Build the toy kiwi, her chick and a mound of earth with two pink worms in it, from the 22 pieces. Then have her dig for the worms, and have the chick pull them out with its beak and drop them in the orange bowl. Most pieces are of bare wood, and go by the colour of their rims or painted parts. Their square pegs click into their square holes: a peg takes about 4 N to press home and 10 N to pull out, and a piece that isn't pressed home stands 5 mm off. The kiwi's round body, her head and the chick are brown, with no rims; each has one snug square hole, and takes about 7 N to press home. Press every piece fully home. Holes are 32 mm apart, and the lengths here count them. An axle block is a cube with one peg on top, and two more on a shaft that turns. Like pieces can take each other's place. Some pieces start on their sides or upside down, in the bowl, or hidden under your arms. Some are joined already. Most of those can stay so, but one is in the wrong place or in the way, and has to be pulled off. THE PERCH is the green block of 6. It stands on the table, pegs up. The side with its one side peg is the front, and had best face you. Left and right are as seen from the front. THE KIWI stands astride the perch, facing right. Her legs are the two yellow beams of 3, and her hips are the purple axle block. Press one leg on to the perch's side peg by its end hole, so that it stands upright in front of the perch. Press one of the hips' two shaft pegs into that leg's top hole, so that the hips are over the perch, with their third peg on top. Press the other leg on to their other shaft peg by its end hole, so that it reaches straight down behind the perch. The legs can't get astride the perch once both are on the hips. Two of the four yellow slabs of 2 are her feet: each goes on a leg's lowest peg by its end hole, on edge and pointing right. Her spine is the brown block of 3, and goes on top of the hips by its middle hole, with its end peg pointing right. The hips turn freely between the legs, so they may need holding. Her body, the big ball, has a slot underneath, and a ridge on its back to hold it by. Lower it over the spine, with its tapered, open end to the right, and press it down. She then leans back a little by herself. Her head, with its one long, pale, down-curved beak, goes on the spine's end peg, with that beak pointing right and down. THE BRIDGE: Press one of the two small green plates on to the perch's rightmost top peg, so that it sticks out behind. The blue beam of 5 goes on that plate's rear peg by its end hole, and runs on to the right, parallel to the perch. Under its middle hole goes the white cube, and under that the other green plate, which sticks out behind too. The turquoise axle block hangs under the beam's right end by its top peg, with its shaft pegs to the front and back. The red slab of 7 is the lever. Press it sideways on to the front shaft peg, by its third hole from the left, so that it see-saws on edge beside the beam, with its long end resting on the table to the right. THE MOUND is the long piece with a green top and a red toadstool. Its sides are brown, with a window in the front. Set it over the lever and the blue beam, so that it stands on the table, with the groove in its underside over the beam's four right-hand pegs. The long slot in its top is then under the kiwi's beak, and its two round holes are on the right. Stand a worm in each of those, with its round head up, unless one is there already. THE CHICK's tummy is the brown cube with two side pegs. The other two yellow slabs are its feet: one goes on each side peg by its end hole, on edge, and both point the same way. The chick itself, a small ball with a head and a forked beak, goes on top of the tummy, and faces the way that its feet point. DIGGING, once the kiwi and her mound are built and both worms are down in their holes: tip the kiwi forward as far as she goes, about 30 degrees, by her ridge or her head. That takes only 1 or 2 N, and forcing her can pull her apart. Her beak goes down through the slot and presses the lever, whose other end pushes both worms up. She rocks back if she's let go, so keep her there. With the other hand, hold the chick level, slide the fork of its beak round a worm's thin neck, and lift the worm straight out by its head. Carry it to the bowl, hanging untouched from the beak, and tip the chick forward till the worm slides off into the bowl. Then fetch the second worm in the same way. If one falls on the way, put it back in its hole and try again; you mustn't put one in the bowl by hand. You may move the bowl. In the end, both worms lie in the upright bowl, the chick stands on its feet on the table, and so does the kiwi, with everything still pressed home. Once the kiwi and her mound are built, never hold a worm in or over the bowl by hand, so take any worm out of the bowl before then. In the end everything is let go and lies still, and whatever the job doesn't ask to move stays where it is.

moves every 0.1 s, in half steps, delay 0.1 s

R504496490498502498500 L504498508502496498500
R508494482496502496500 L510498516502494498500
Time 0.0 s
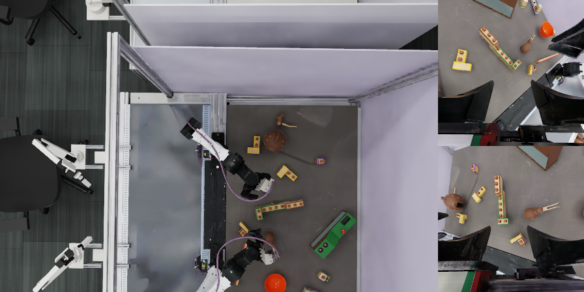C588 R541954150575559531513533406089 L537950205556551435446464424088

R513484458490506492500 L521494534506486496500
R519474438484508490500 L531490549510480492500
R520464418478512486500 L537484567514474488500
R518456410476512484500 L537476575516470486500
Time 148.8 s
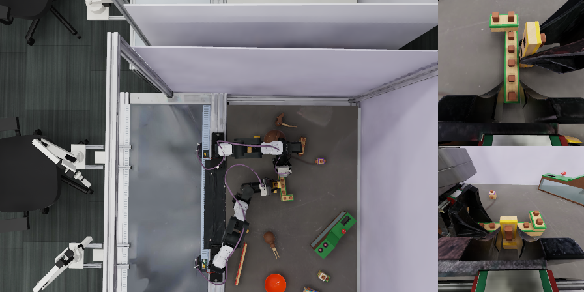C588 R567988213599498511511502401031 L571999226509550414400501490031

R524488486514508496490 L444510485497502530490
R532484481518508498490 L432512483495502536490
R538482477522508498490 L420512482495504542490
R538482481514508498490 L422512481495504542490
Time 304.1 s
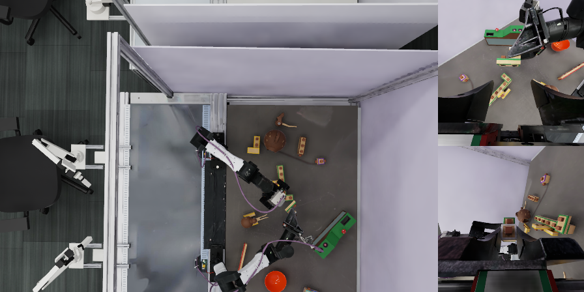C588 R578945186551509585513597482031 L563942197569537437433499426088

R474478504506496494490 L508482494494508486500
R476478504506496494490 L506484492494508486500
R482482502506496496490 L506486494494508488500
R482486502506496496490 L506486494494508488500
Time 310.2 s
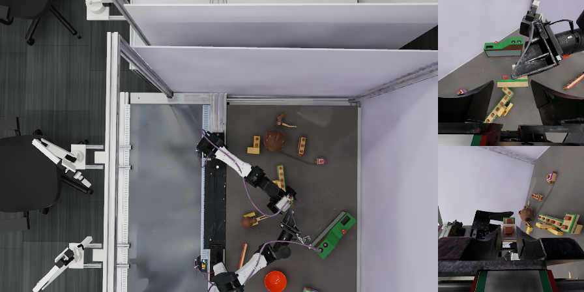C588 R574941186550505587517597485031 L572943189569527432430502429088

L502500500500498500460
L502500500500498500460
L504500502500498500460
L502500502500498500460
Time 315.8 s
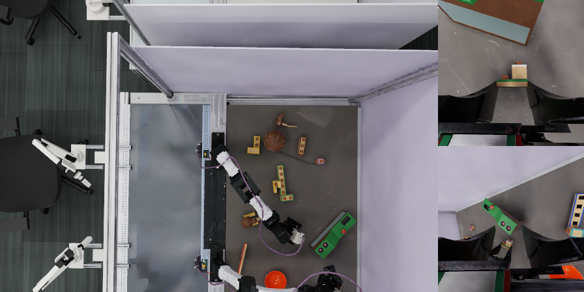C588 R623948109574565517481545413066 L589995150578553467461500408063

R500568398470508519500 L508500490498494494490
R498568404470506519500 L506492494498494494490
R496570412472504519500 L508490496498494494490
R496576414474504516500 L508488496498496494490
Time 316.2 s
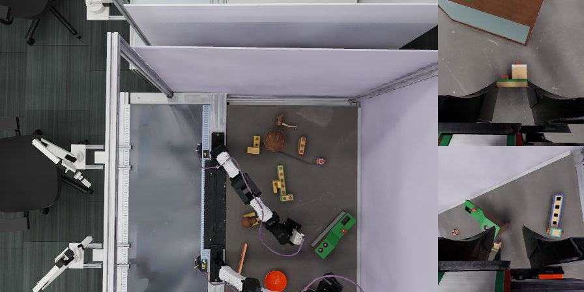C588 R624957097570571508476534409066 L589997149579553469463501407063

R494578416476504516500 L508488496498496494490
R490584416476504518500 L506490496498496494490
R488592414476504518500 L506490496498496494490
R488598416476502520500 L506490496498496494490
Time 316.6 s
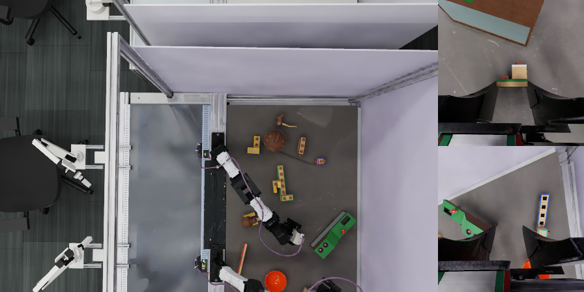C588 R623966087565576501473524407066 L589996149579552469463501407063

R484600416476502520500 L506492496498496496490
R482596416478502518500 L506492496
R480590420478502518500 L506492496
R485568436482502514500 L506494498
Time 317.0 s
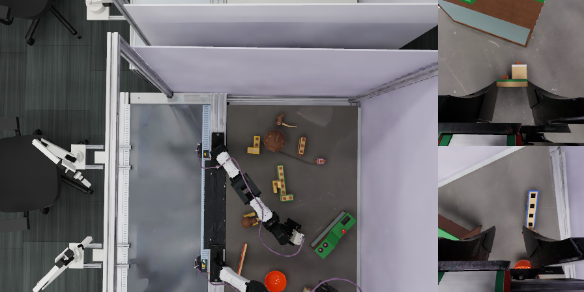C588 R620978078558581495471515406066 L589996148580552469464500407063

R489558442484500512500 L504496498
R487552450486500510500 L502496498
R485552452486500510500
R483552454488502512500
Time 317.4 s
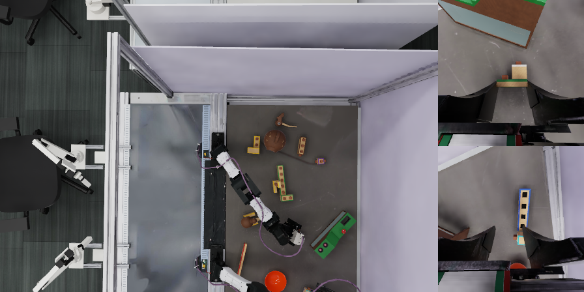C588 R619984073555583491471509405066 L590996148580551470465500407063

R485548456488502512500
R489542462490502510500
R487538464490502510500
R487538466492502510500
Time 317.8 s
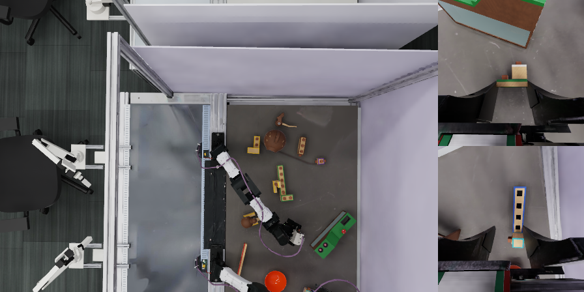C588 R618988070553584489471505404066 L590995148581551470465501406063

R485538466492502510500
R483542464492502510500
R485538468492504510500
R487534472494504508500
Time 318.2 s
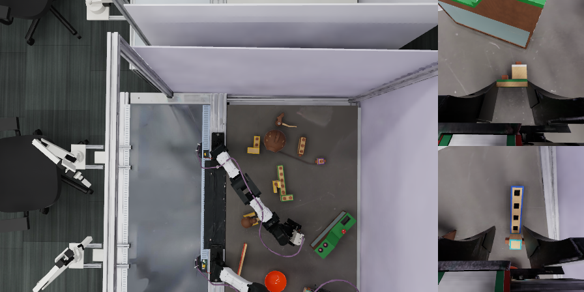C588 R617990068552585488471504404066 L590995148581551470465500406063

R490528476494504508500
R490524478494502508500
R490524478494502508500
R490524478496502508500
R490524478496502506500
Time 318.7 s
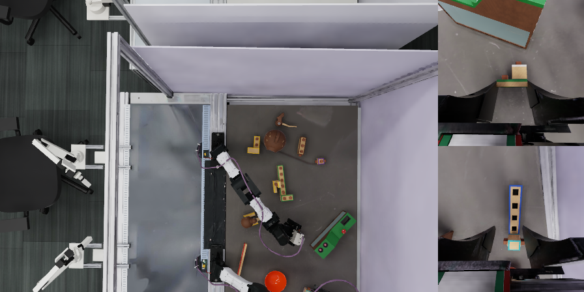C588 R617990068551585487471503404066 L590995148581551470465500406063

R490524478496504506500
R490524478496504508500
R490522480496504508500
R492520478496504506500
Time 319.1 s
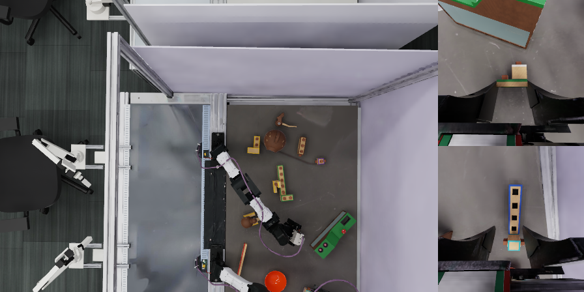C588 R616991068551585487471503404066 L590995148581551470465500406063

R492520478496504506500
R492520478496504506500
R492520478496504506500
R492520478496504506500
R492518480496502506500
R494514486496502506500
R498504494
hold
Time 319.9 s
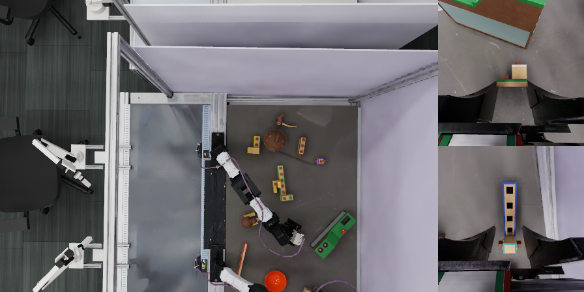C588 R615994065549586485469501405066 L590995148581551470465500406063

R500494502
R502492502
R502492502
R502492502
R502492502
R502492502
R502492504
R502492504 L500506500
R502494504 L502512500500500498490
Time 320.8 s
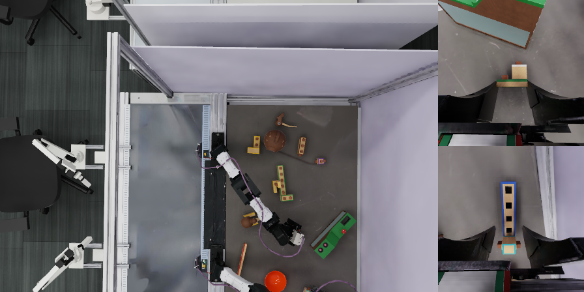C588 R615994065548586485469500405066 L590995148581551470465500406063

R502494504 L500516500
R502494504 L500522502
R502494504 L498528504
R502496504 L496532506502500500490
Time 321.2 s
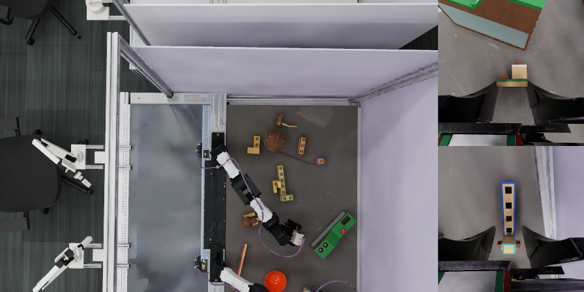C588 R615994065548586484469500405066 L590995147581549469465499406063

R502496504 L496538508
R502496504 L494540510
R502496504 L492540512
R502496504 L490544514
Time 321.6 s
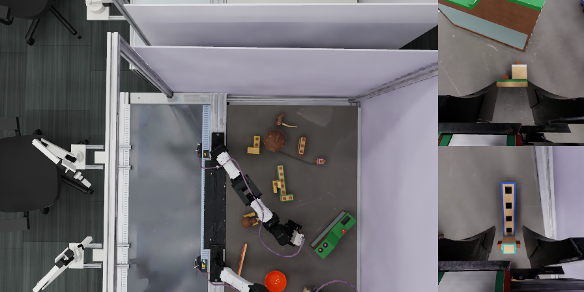C588 R615994064548586484469500405066 L591997146582547468465498406063

R500496502 L490546516506500504490
L490548516506500504490
L488544516506500504490
L490538516506500504490
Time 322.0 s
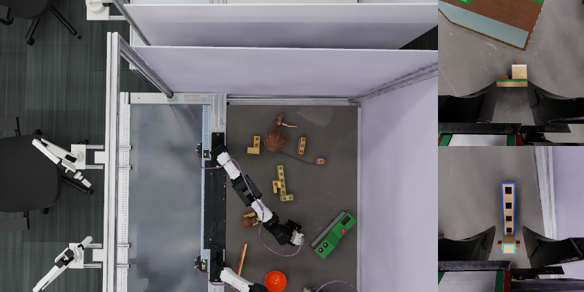C588 R615994064548586484469500405066 L591999146582547468465498406063

L490532516506500504490
L490528516506500504490
L490530516506500504490
L490530516506500504490
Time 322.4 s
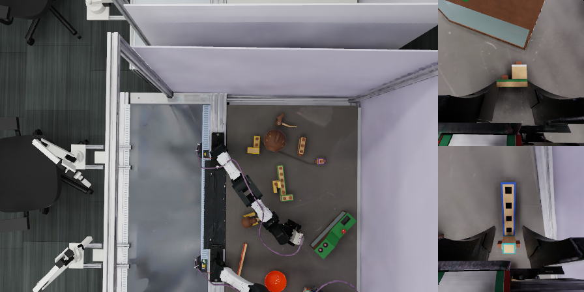C588 R615994064548586484469500405066 L591999146582547468465498406063

L490530516506500504490
L488530516506500504490
L488532518506500504490
L488532518506500504490
L488530516508500504490
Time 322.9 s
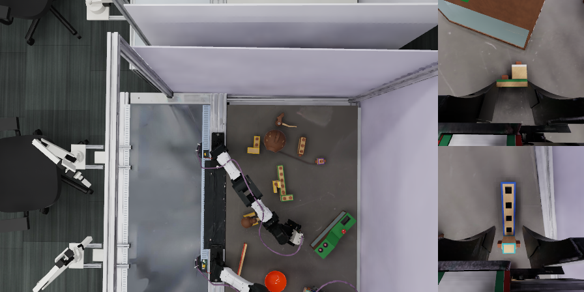C588 R615994064548586484469500405066 L591999146582547468465497406063

L490528516506500504490
L490528516506500504490
L490528516506500504490
L490528516506500504490
L490528516506500504490
L490526514506500504490
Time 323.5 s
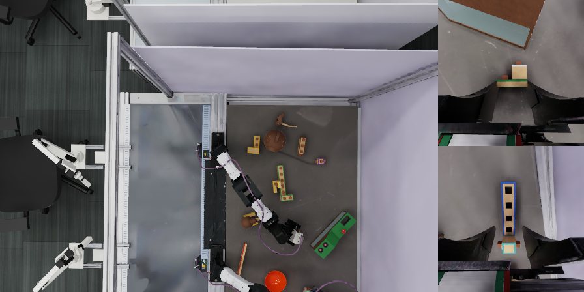C588 R615994064548586484469500405066 L591999146582546468465497406063

L492522512506500506490
L500500500500500500490
hold
hold
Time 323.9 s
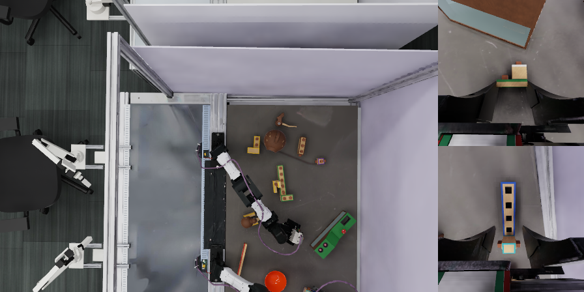C588 R615994064548586484469500405066 L591999146583545468465497406063

hold
R500498500500500498484 L500500500500500500527
R500498500500500498484 L500500500500500500527
R500498500500500498488 L500502500500500500525
hold
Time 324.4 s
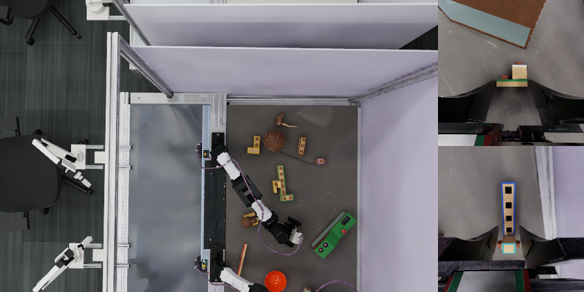C588 R615994064548586484469500405050 L591999146583545468465497406088

hold
hold
hold
hold
R504494502
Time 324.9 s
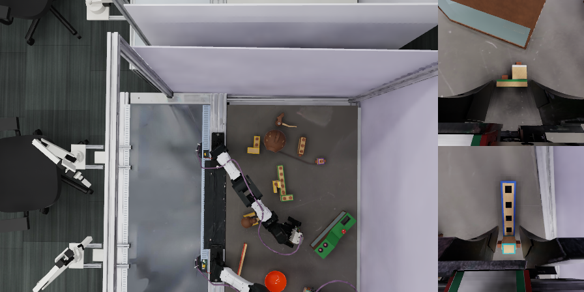C588 R615995065547587485469500405050 L591999146583545468465497406088

R504492500
R504492500
R504494498
R504496500
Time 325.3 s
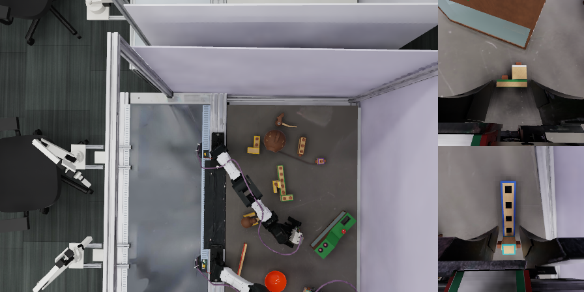C588 R615995065548586484469500405050 L591999146583545468465497406088

R506502498
R508506498
R510512496
R510516496
R512522498
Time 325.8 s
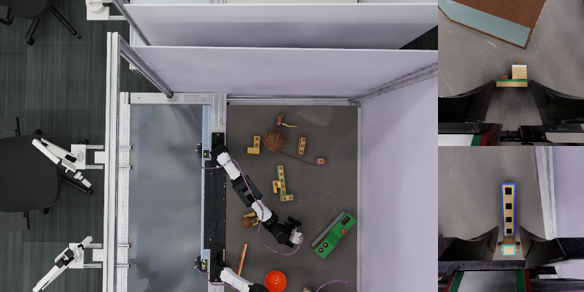C588 R616994064549586484469500405050 L591999146583545468465497406088

R514528498
R516534496
R516540496
R518544494
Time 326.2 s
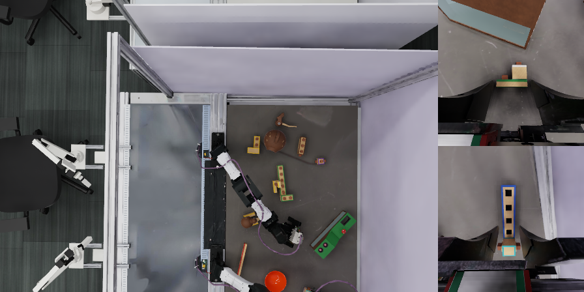C588 R616994064550585484469500405050 L591999146583545468465497406088

R520544496
R522538494
R522530494
R520522494
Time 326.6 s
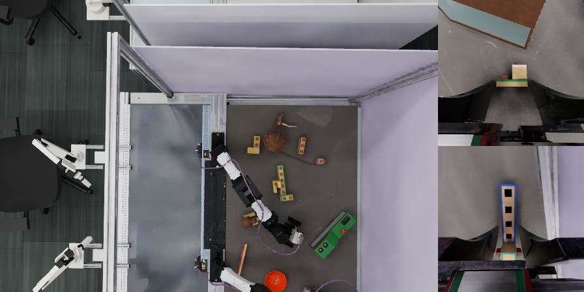C588 R617999064548586484469500405050 L591999146583545468465497406088

R518518496
R516518496
R516518496
R512518496
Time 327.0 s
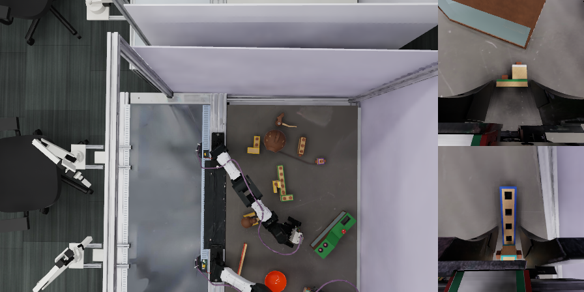C588 R618999064549586484469500405050 L591999146583545468465497406088

R508514498
R508510498
R508510498
R506512500
